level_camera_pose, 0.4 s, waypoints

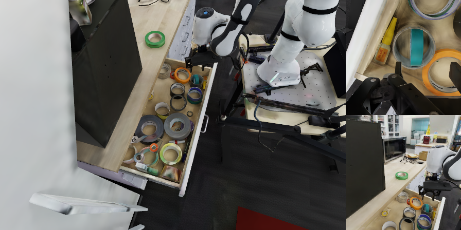R 132 820 699, 1 100 0, -98 1 -17, 59. Camera 798, 0 89 45, 100 0 0
R533705425501600500402501483059

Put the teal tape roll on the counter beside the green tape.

R534710424500600500402500483060
